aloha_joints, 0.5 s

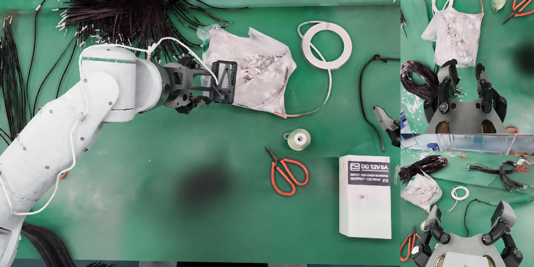R joints -98 -75 114 -113 -64 -30 29, 460 -343 175, 94 25 -25, 26 -97 0, 120. L joints 31 -61 -34 -86 52 -50 -49, 486 32 154, 20 -55 -81, -96 7 -28, 39. Camera 301 4 874, 13 5 -99, 1 -100 -5
[0.545, -1.068, -0.597, -1.508, 0.914, -0.874, -0.849, 0.32, -1.709, -1.312, 1.986, -1.975, -1.117, -0.517, 0.499, 1.00]

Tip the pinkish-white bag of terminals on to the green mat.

[0.489, -1.133, -0.437, -1.447, 0.955, -0.809, -0.771, 0.32, -1.709, -1.312, 1.986, -1.975, -1.117, -0.517, 0.499, 1.00]
